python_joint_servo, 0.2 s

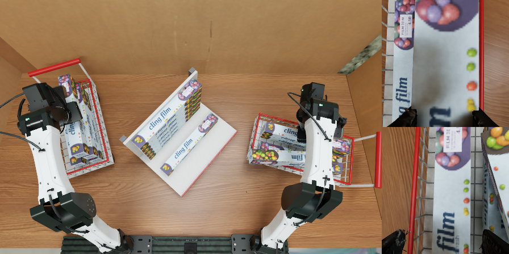R joints -14 122 119 -81 30 90, 394 -440 192, -2 -50 -86, -96 25 -12, 59. L joints 23 118 118 -62 2 3, 466 434 219, 45 16 -88, 32 -95 0, 37. Camera 151 2 988, 32 0 -95, -1 -100 0
right.servo_j([-0.241, 2.126, 2.075, -1.413, 0.519, 1.564])
right.gripper.move(0.059)
left.servo_j([0.400, 2.052, 2.057, -1.082, 0.033, 0.050])
left.gripper.move(0.037)

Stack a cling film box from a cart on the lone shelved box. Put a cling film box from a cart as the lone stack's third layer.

right.servo_j([-0.255, 2.133, 2.071, -1.413, 0.522, 1.571])
left.gripper.move(0.000)
